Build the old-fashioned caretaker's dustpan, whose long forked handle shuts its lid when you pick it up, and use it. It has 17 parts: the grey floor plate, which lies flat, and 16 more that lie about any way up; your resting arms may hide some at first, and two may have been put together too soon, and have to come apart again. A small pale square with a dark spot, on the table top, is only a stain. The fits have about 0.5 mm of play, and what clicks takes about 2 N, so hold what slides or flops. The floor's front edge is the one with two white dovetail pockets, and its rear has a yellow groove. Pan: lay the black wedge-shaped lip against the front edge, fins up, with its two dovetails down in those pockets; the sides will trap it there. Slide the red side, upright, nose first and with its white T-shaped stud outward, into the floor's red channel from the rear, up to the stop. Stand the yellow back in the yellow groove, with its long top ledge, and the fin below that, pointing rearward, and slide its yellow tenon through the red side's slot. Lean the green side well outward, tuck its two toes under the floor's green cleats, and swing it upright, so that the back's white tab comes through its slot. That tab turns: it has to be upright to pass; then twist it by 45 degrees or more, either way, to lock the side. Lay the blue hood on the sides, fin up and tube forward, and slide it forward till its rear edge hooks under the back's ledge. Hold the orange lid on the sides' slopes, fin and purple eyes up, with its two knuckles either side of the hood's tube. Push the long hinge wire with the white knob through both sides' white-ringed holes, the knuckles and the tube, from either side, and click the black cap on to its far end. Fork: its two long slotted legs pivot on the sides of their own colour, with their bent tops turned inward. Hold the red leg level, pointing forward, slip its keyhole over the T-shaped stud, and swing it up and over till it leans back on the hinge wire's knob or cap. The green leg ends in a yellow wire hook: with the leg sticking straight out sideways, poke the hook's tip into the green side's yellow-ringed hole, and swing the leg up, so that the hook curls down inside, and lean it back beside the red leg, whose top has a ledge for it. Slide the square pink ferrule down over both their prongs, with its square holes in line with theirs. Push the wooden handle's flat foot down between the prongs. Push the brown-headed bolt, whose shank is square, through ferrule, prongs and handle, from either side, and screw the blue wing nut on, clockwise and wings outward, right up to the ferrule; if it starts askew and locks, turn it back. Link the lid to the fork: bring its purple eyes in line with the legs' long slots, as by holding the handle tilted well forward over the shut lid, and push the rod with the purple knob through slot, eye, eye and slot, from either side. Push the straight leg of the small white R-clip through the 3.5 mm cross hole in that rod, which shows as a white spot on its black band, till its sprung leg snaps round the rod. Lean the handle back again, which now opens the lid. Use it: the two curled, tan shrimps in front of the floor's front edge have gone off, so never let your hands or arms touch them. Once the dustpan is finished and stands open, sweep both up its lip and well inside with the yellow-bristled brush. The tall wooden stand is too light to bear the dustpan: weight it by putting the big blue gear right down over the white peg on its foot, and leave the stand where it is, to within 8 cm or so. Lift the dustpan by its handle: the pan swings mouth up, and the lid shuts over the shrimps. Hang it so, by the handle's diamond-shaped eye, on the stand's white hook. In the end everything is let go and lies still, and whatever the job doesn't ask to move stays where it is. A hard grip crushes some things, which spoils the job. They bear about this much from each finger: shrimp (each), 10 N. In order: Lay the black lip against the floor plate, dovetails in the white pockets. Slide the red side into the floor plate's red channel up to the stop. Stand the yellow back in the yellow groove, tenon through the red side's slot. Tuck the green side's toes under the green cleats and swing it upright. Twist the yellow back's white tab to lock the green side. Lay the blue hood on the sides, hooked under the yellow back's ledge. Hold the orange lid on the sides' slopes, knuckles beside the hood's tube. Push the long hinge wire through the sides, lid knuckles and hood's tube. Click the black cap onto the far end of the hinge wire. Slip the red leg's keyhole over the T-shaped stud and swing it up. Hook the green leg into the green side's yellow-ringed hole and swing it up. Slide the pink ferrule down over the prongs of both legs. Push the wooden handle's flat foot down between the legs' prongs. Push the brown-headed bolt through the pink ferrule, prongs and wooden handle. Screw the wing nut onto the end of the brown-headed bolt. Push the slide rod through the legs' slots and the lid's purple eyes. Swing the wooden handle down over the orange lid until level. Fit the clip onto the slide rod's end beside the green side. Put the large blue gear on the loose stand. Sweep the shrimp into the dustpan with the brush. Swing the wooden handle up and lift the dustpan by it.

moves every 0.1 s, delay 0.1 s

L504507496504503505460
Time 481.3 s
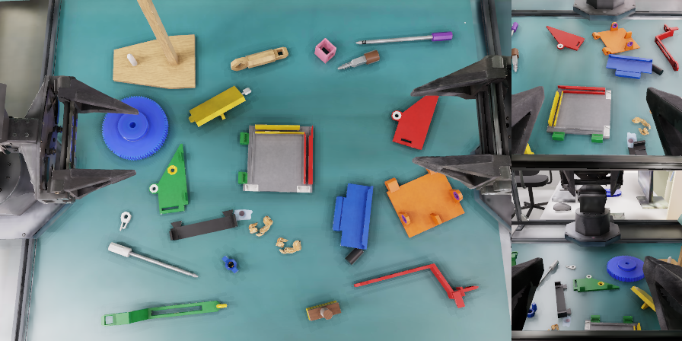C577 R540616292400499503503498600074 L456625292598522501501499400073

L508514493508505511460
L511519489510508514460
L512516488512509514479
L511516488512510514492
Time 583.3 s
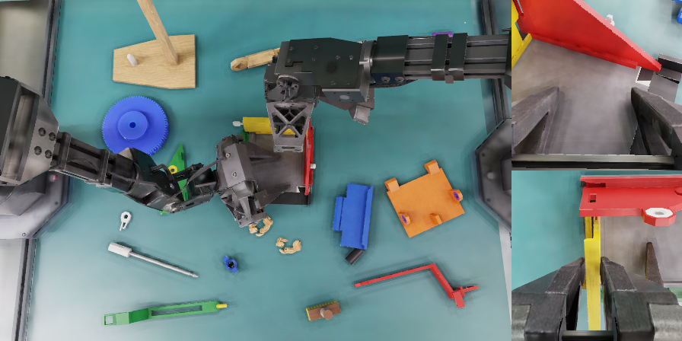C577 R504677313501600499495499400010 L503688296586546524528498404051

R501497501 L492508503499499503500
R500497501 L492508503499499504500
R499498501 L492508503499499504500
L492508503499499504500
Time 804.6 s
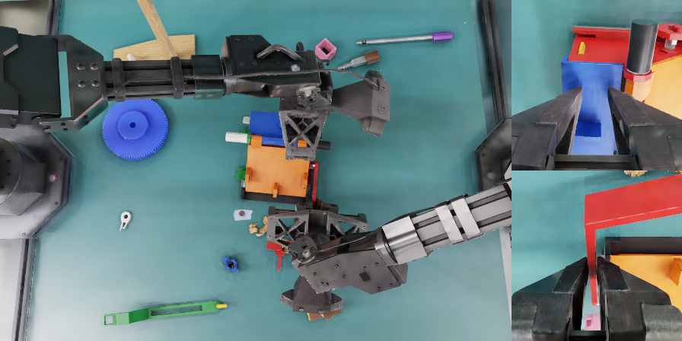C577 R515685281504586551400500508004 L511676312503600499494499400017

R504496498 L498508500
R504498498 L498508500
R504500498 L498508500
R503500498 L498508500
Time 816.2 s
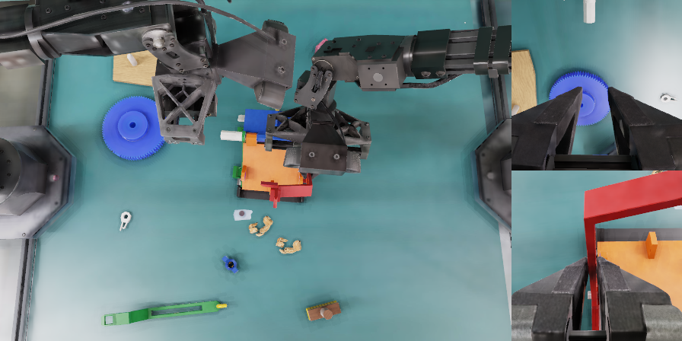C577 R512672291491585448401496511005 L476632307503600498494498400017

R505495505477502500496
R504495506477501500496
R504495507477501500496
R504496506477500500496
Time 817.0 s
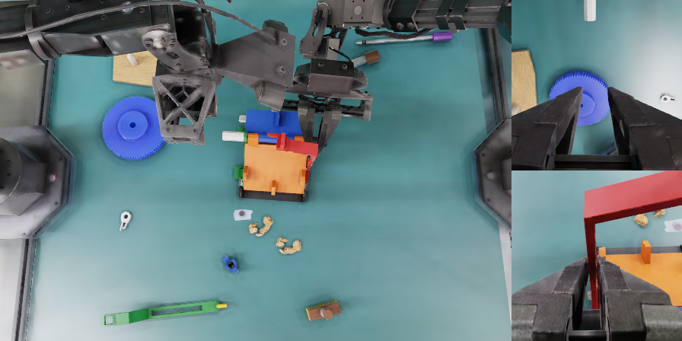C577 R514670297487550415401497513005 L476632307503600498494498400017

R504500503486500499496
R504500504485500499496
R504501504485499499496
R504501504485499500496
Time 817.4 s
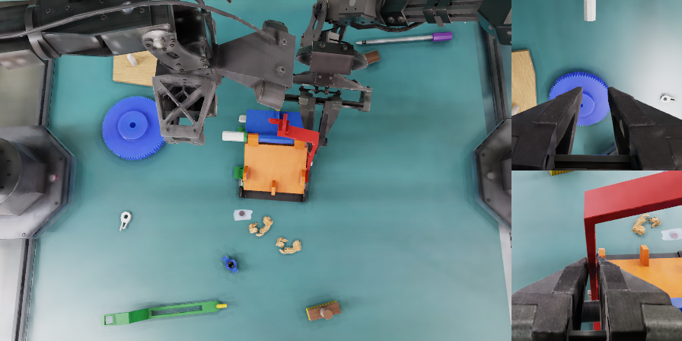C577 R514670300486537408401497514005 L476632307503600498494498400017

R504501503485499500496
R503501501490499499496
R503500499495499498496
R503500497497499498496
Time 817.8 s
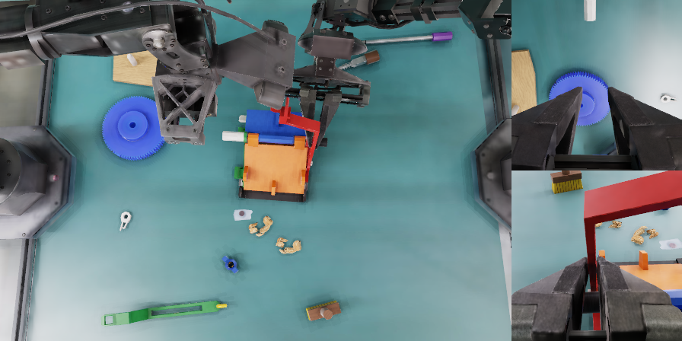C577 R514671301485525404401497514005 L476632307503600498494498400017

R503500497
R503500497498499498496
R503500497
R503500497
R502500497
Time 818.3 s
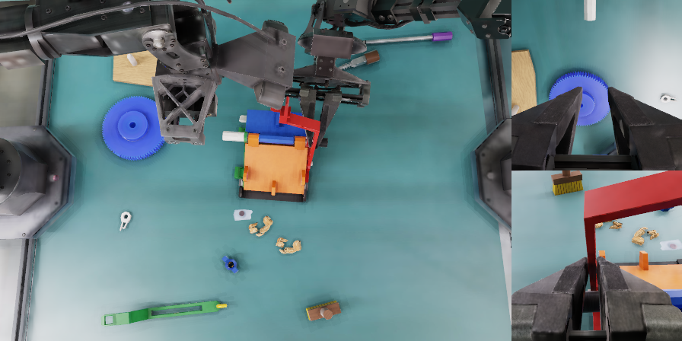C577 R514671301486524404401498514005 L476632307503600498494498400017

R502500497
R502500497
R501500498
R501500498
R501500498
hold
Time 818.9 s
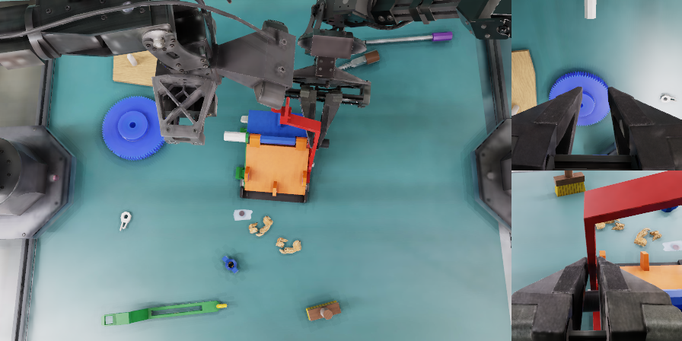C577 R515671301486523404401499514005 L476632307503600498494498400017

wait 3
R500500500500500500514
R500500499500500500511
R499499500500500500507
R499499502
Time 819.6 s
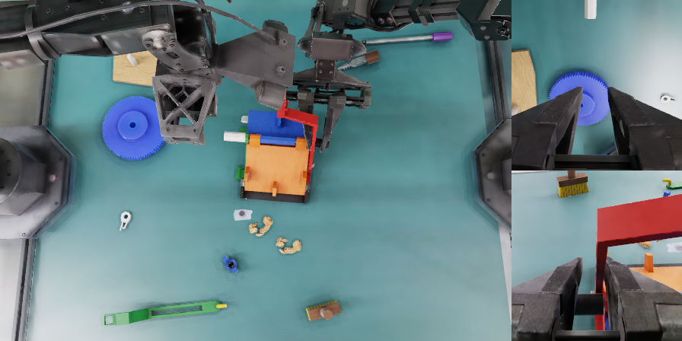C577 R515671300488523404401500513015 L476632307503600498494498400017

R499499503
R499499502
R500501510
R501503518
R504503523
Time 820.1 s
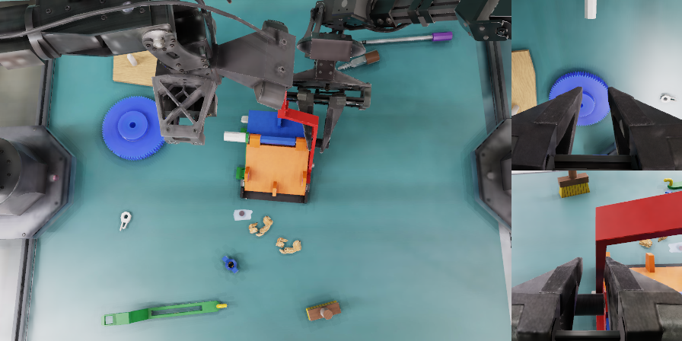C577 R516672301488523403401500512015 L476632307503600498494498400017

R506502524
R506502519
R507501514
R507500509
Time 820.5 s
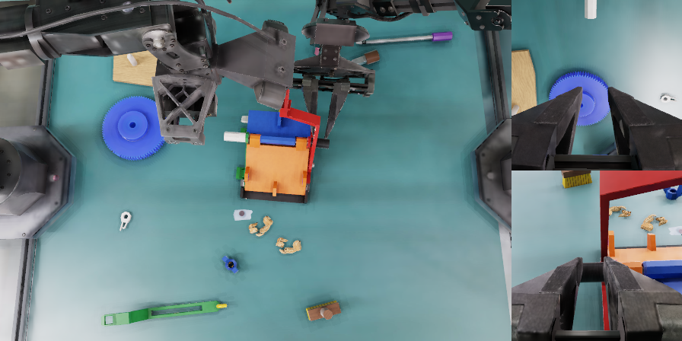C577 R518673307487523403401501513015 L476632307503600498494498400017

R508500507
R508500505
R509500505
R509498505
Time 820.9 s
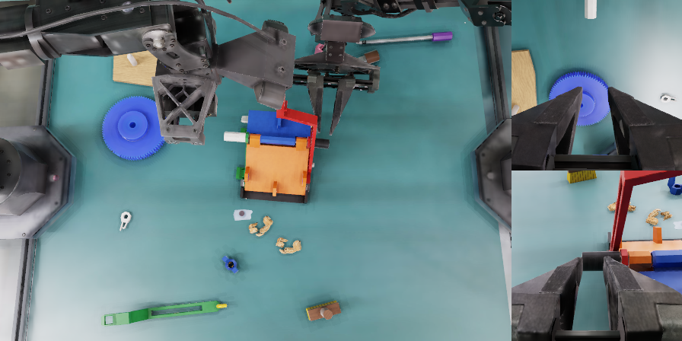C577 R520674309488523403401501513015 L476632307503600498494498400017

R507497505
R505496504
R503495503
R501495502501500503500
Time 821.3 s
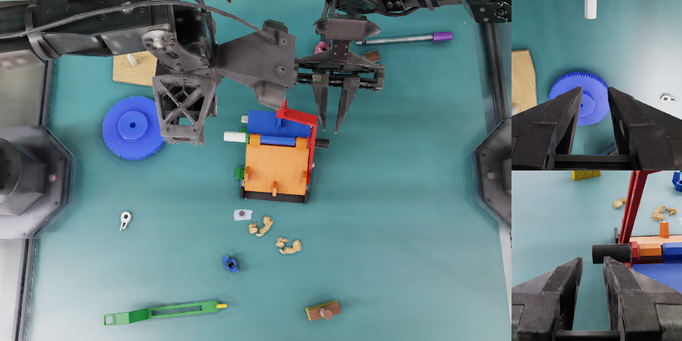C577 R522675309488523403401502513015 L476632307503600498494498400017

R501496502
R501495502
R501495502
R500496502
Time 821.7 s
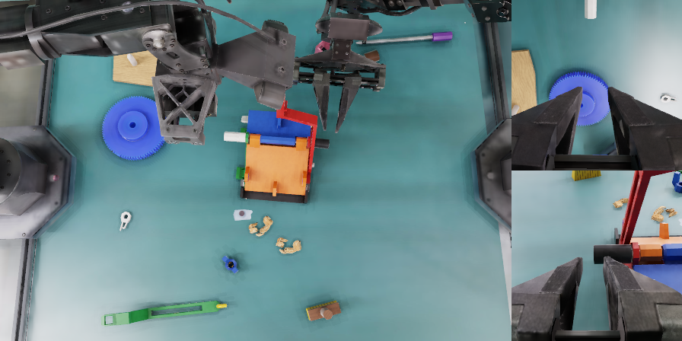C577 R522674310487523404401500513015 L476632307503600498494498400017

hold
hold
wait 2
R501492508506500502500
R503484516512500505500
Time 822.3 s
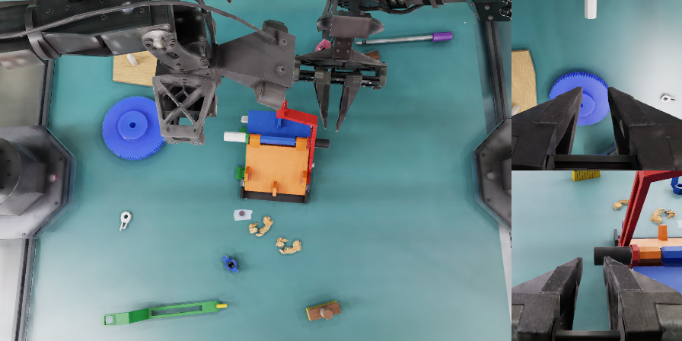C577 R522673310487524404401499513015 L476632307503600498494498400017

R502475521517500508500
R501471521519500509500
R499470514520498510500
R498471508520496510500
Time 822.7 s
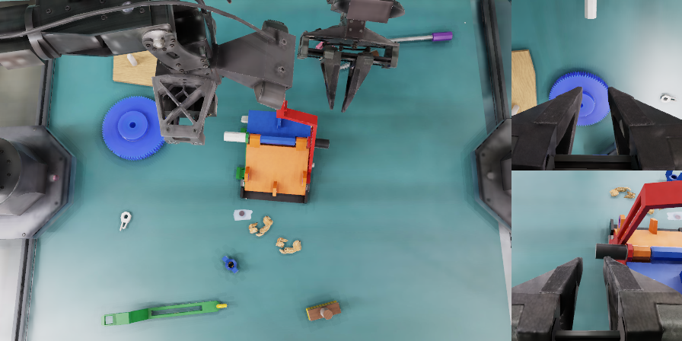C577 R524664316485540410401488511015 L476632307503600498494498400017

R496476496520493509500
R494481486520491508500
R493488474518488506500
R495493467517486505500
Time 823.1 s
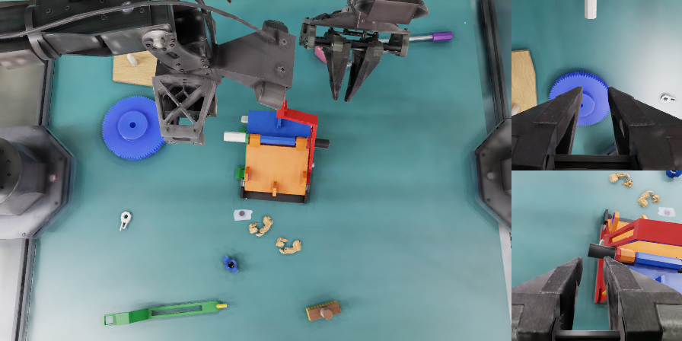C577 R524655315486559420403476499015 L476632307503600498494498400017

R497500462515485503519
R498503459513484501519
R498505469509489500511
R497510470509489499500
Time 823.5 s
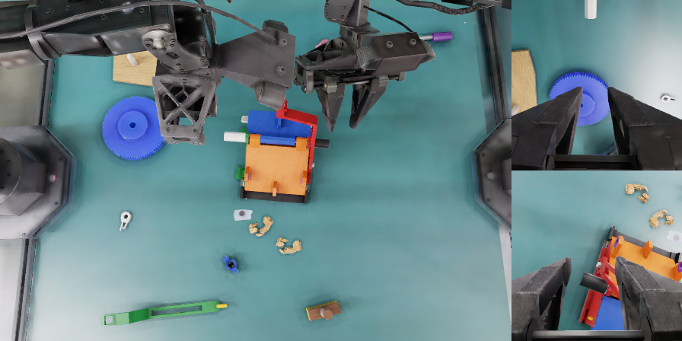C577 R523653302497572430406474477033 L476632307503600498494498400017

R496516469510487497500
R496514474508490497500
R494517475509489498500
R491521477512488498500
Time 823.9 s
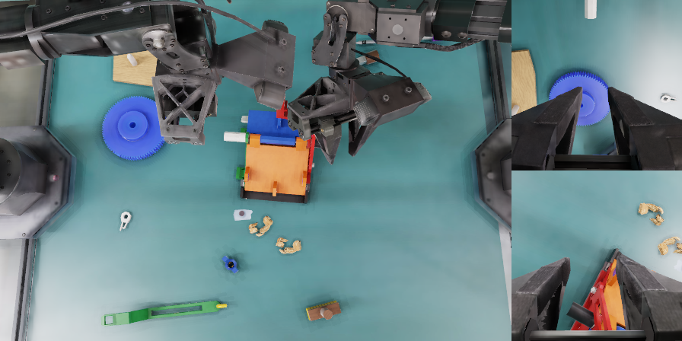C577 R523656292508579439410479461033 L476632307503600498494498400017

R487526478515487499500
R484526477516485500500
R481526481516485502500
R479525484516486504500
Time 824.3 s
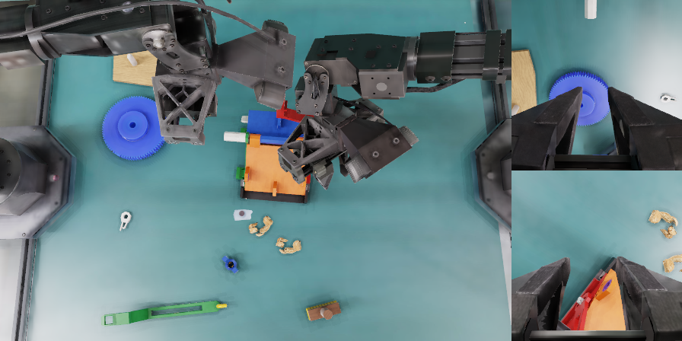C577 R520663284517588455418487444033 L476632307503600498494498400017

R475524485516486506500
R472523486515486506500
R469521485514486508500
R466520485514486509500
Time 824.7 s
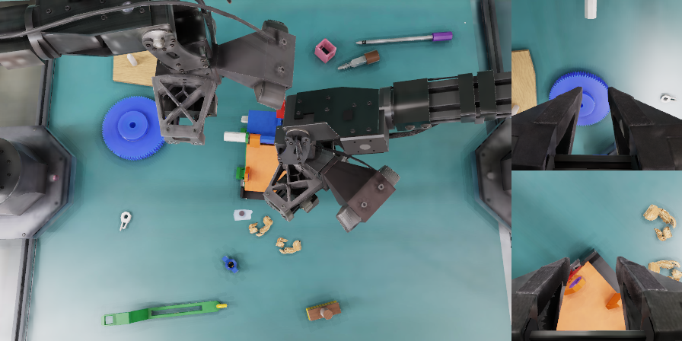C577 R512670278516596477432494427033 L476632307503600498494498400017

R461518484512487512500
R458516483511487513500
R469512488507491510500
R468510488506492510500
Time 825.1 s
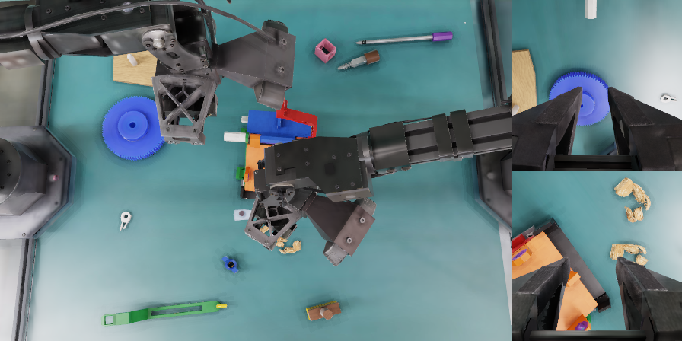C577 R501673273505600491444496417033 L476632307503600498494498400017

R462509487506490512500
R467509487505491510500
R466508484505491511500
R461507483505490513500
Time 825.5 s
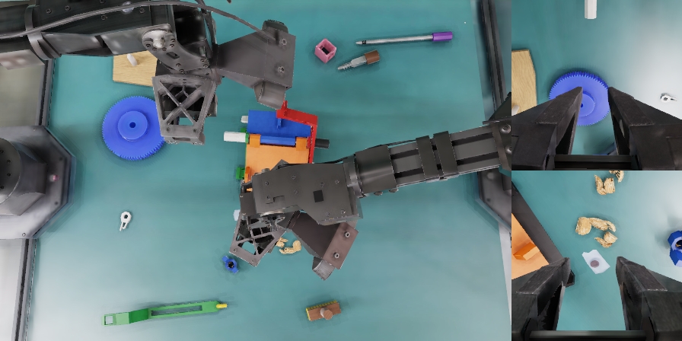C577 R493675270495600497452495412033 L476632307503600498494498400017

R465506485504491512500
R464505483503491512500
R460504481503490514500
R465504483503491512500
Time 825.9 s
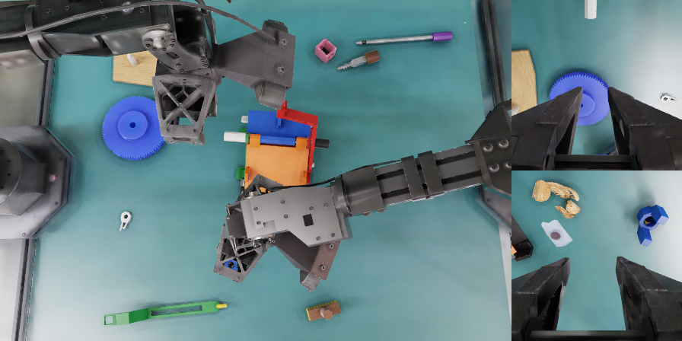C577 R482675265482598500462493408033 L476632307503600498494498400017

R465502479503490513500
R462501477504490514500
R466500479503491513500
R466500478503490513500
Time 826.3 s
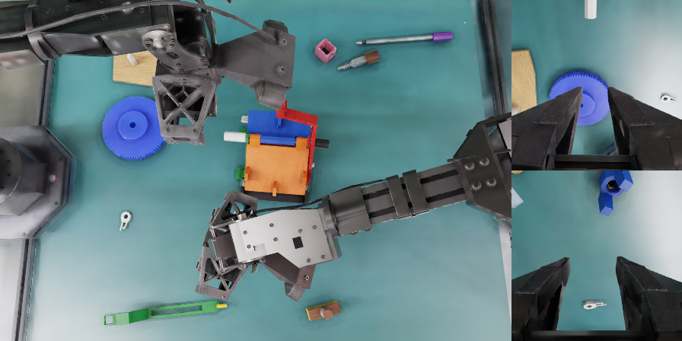C577 R472675259468595500473491404033 L476632307503600498494498400017

R463497475503489515500
R468497478503491513500
R469497474503491513500
R466494471503489515500
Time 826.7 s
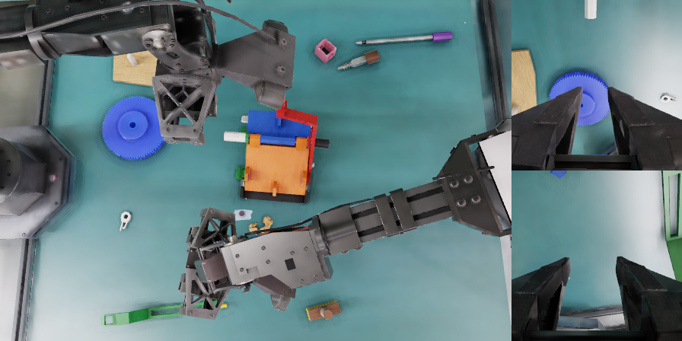C577 R462674252455590499484492402033 L476632307503600498494498400017

R472496474502490513500
R474494474502491513500
R474493476502491513500
R475492475502491512500
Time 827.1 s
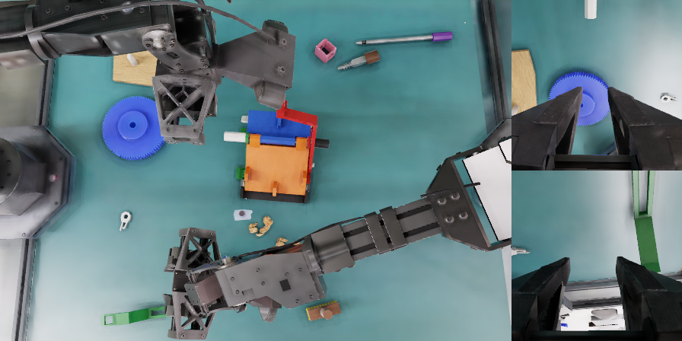C577 R454672243443582496497493400033 L476632307503600498494498400017

R481495480502494509500
R484495483501495508500
R486495484501495508500
R486494486501495508500
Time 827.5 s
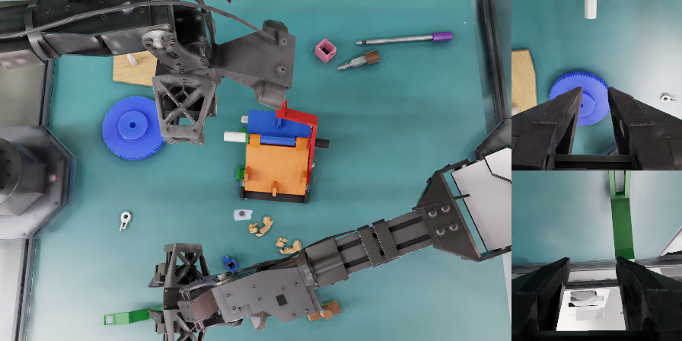C577 R450671238438578494503494400033 L476632307503600498494498400017

R488495486501495507500
R489495487501496506500
R489495488501496506500
R489494488501496506500
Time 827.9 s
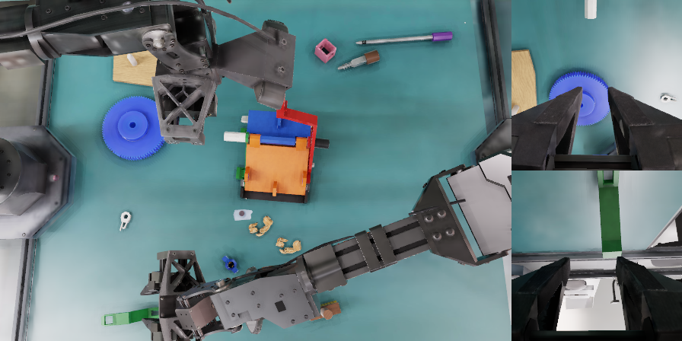C577 R448671236434575492507496400033 L476632307503600498494498400017

R490495487500496506500
R491495490500497505500
R493496492500498504500
R494497494500499503500
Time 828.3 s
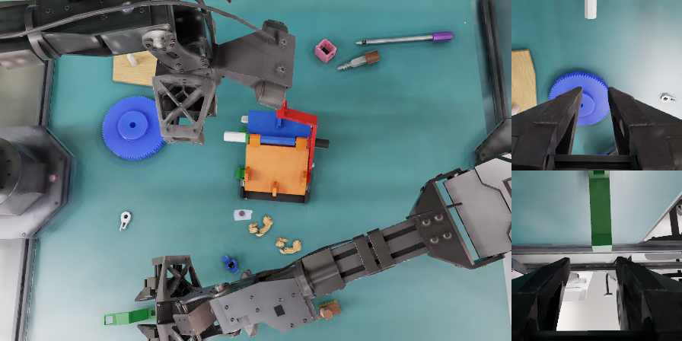C577 R446670234432573491510496401033 L476632307503600498494498400017

R494497494500499503500
R494496495500499503500
R495497495500499503500
R496497495
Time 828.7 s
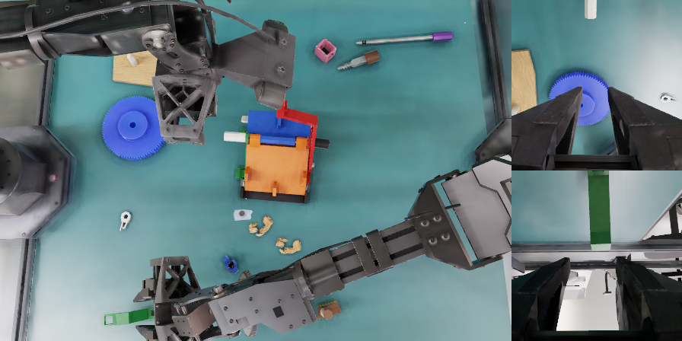C577 R446670233431572491510497401033 L476632307503600498494498400017

R498499497
R499499498
hold
hold
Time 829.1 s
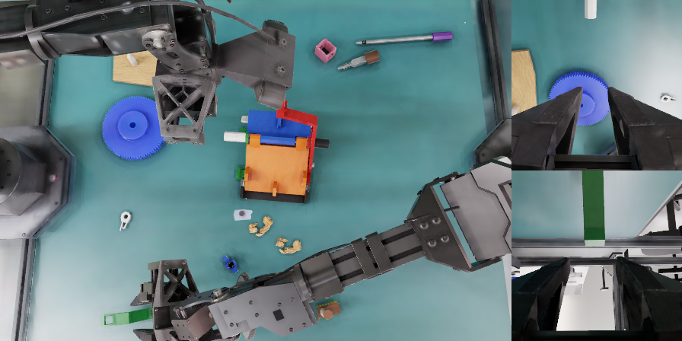C577 R445669232430571490511497401033 L476632307503600498494498400017

hold
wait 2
R508506503501501494500
R517511505502501488500
R525514506503501484500
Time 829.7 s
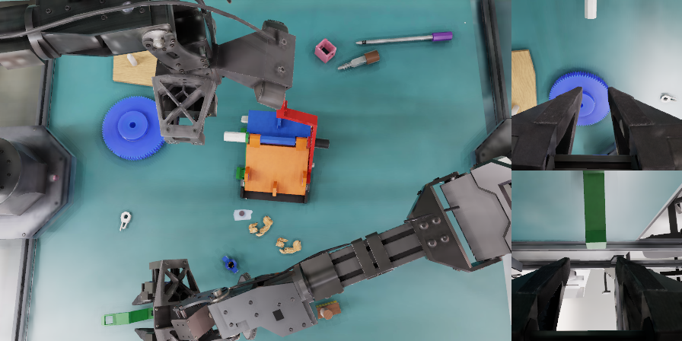C577 R446670232433574491510497401033 L476632307503600498494498400017

R528514506503501482500
R531510505503501482500
R532507504503500481500
R521500501502499488500
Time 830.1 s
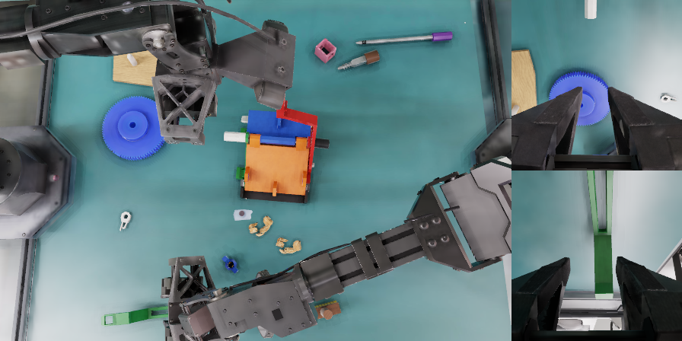C577 R456678235451587495508499400033 L476632307503600498494498400017

R520497499501499490500
R521498499500498490500
R522497499500498489500
R515494499500499493500
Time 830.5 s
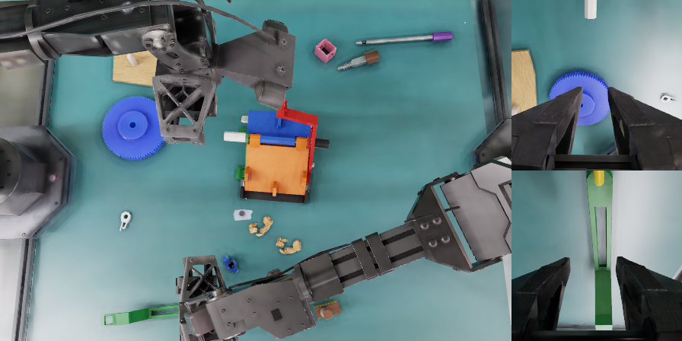C577 R464681235466594496509499400033 L476632307503600498494498400017

R513491499500499495500
R511490499500498496500
R511490498500498495500
R511489498500498496500
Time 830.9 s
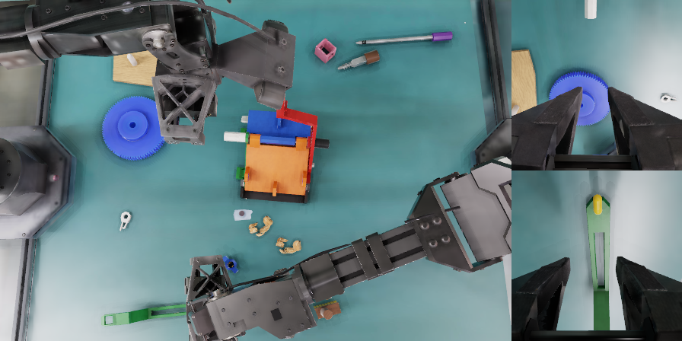C577 R468682235473596497509499400033 L476632307503600498494498400017

R510489498499498496500
R510490497499498496500
R510489498500499496500
R506489498
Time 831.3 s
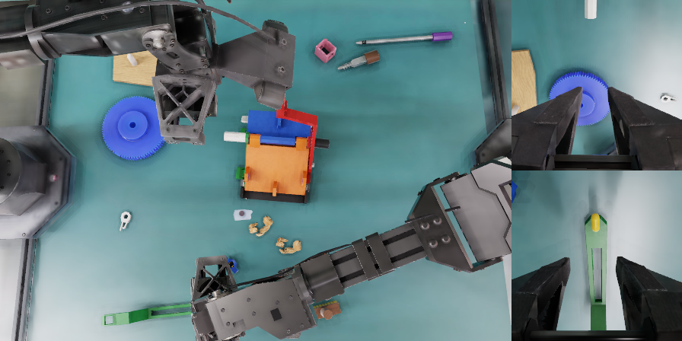C577 R471682235478598497510499401033 L476632307503600498494498400017

R503489498
R501490498
R501490498
R501490499
R501491499
R500490499
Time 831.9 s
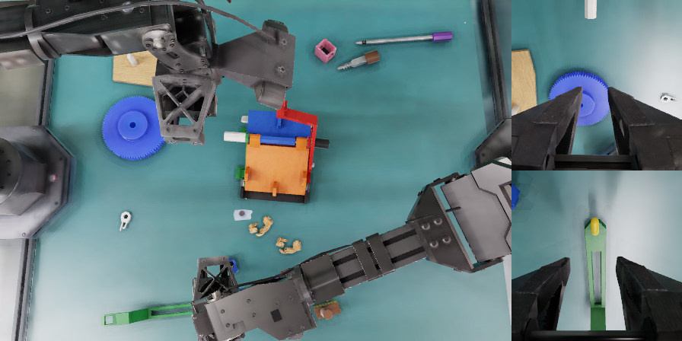C577 R471681235480598497510499401033 L476632307503600498494498400017

R501494499
R501497500
hold
hold
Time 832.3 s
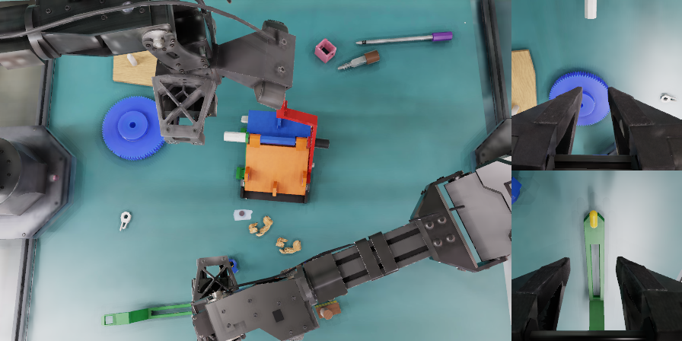C577 R471679235479598496510499401033 L476632307503600498494498400017

hold
R501502500
R501502500
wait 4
R500502501
R497510500
R495516500499500501500
R495517500
R496521500
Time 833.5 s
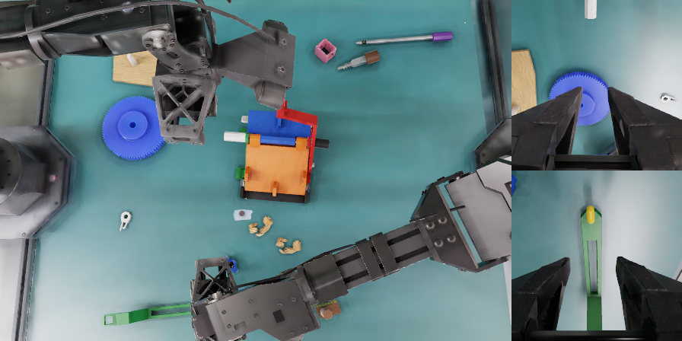C577 R470680234477597495511498401033 L476632307503600498494498400017

R497523501
R497522503
R496518502
R496516501
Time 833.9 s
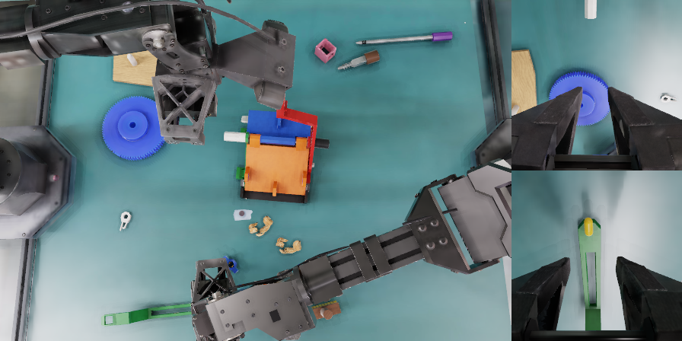C577 R470685234478597495511498401033 L476632307503600498494498400017

R496514501
R495514501
R495514501
R496514501
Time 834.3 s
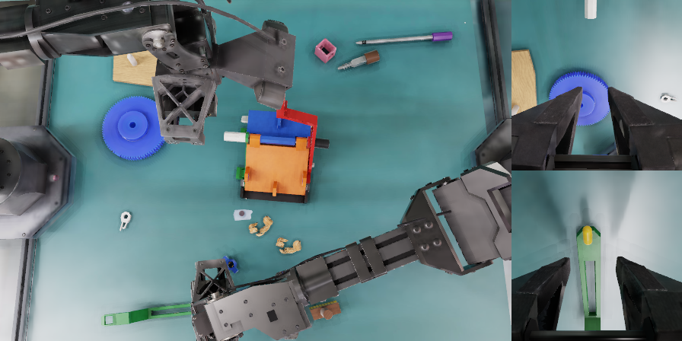C577 R470687233478597495511498401033 L476632307503600498494498400017

R496510501
R497508502
R497507501
R497507501
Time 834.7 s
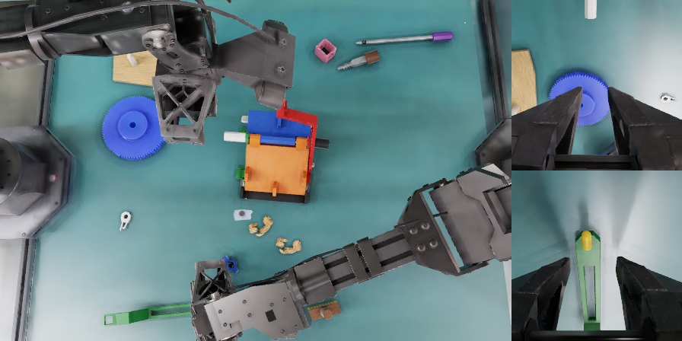C577 R469688233478597495511498401033 L476632307503600498494498400017

R497507501
R498506501
R498504502
R499503502
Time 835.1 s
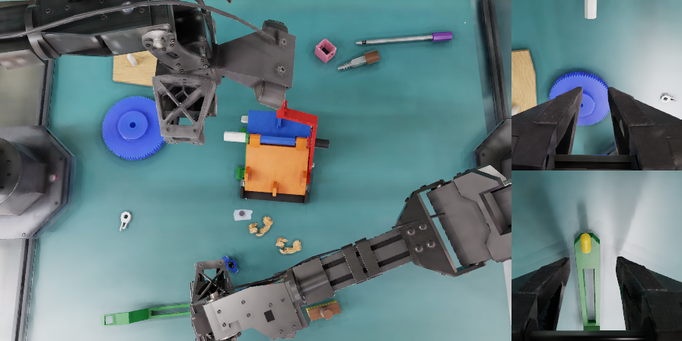C577 R469690233478598495511498401033 L476632307503600498494498400017

R499502502
R499501502
R499500502
hold
